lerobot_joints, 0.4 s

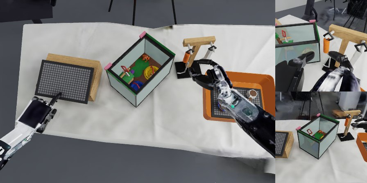R joints -56 -57 63 -87 -63 22 -24, 489 -162 171, 64 66 -40, 71 -70 -1, 31, tips 20 0 148, 13 52 147, 0 30 93, -13 21 91, -33 33 92. L joints 2 72 -30 -106 -42 22 15, 346 300 53, 65 -41 -64, 54 -34 77, 73, tips 19 -11 149, 28 79 137, 28 31 78, 40 30 74, 52 31 72. Camera 143 -19 770, 37 5 -93, 12 -99 0
{"right_j1.pos": -55.8, "right_j2.pos": -56.6, "right_j3.pos": 63.3, "right_j4.pos": -86.8, "right_j5.pos": -62.8, "right_j6.pos": 22.2, "right_j7.pos": -24.3, "right_grip.pos": 32, "right_thumb_x.pos": 19.8, "right_thumb_y.pos": -0.2, "right_thumb_z.pos": 148.3, "right_index_x.pos": 12.7, "right_index_y.pos": 52.2, "right_index_z.pos": 146.6, "right_middle_x.pos": -0.2, "right_middle_y.pos": 29.8, "right_middle_z.pos": 92.7, "right_ring_x.pos": -13.2, "right_ring_y.pos": 20.6, "right_ring_z.pos": 91.1, "right_little_x.pos": -33.4, "right_little_y.pos": 32.7, "right_little_z.pos": 92.3, "left_j1.pos": 1.7, "left_j2.pos": 72.3, "left_j3.pos": -29.8, "left_j4.pos": -106.2, "left_j5.pos": -41.5, "left_j6.pos": 21.5, "left_j7.pos": 14.6, "left_grip.pos": 78, "left_thumb_x.pos": 19.0, "left_thumb_y.pos": -11.4, "left_thumb_z.pos": 149.1, "left_index_x.pos": 28.4, "left_index_y.pos": 78.9, "left_index_z.pos": 137.4, "left_middle_x.pos": 28.1, "left_middle_y.pos": 31.4, "left_middle_z.pos": 78.4, "left_ring_x.pos": 39.8, "left_ring_y.pos": 30.2, "left_ring_z.pos": 74.4, "left_little_x.pos": 51.6, "left_little_y.pos": 31.5, "left_little_z.pos": 72.3}

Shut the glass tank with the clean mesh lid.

{"right_j1.pos": -55.0, "right_j2.pos": -58.0, "right_j3.pos": 63.1, "right_j4.pos": -88.7, "right_j5.pos": -63.1, "right_j6.pos": 21.9, "right_j7.pos": -24.9, "right_grip.pos": 39, "right_thumb_x.pos": 19.9, "right_thumb_y.pos": -0.2, "right_thumb_z.pos": 148.3, "right_index_x.pos": 12.7, "right_index_y.pos": 51.6, "right_index_z.pos": 146.4, "right_middle_x.pos": -0.2, "right_middle_y.pos": 29.8, "right_middle_z.pos": 92.7, "right_ring_x.pos": -13.2, "right_ring_y.pos": 20.6, "right_ring_z.pos": 91.1, "right_little_x.pos": -33.4, "right_little_y.pos": 32.7, "right_little_z.pos": 92.3, "left_j1.pos": 2.9, "left_j2.pos": 73.6, "left_j3.pos": -29.1, "left_j4.pos": -107.7, "left_j5.pos": -40.8, "left_j6.pos": 22.0, "left_j7.pos": 14.9, "left_grip.pos": 81, "left_thumb_x.pos": 19.0, "left_thumb_y.pos": -10.7, "left_thumb_z.pos": 149.1, "left_index_x.pos": 28.4, "left_index_y.pos": 78.8, "left_index_z.pos": 137.4, "left_middle_x.pos": 28.1, "left_middle_y.pos": 31.4, "left_middle_z.pos": 78.4, "left_ring_x.pos": 39.8, "left_ring_y.pos": 30.2, "left_ring_z.pos": 74.4, "left_little_x.pos": 51.6, "left_little_y.pos": 31.5, "left_little_z.pos": 72.3}
